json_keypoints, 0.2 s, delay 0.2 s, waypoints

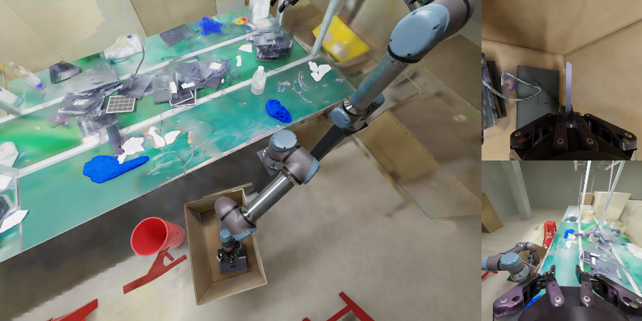R 436 99 1287, -14 77 -62, 98 17 0, 48. L -395 771 210, -58 18 -80, -76 24 61, 12. Camera -263 629 1728, 34 -17 -93, -46 -89 0
{"right": {"points": [452.2, 5.9, 1360.8, 402.5, 93.0, 1286.7, 469.4, 104.8, 1286.8]}, "left": {"points": [-326.0, 749.6, 305.6, -407.5, 775.2, 219.8, -383.3, 767.5, 200.5]}}

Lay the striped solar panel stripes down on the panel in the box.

{"right": {"points": [452.0, 6.0, 1360.9, 402.1, 93.3, 1287.2, 469.1, 104.9, 1286.8]}, "left": {"points": [-325.7, 750.3, 296.1, -414.1, 778.0, 215.9, -376.0, 766.2, 185.5]}}
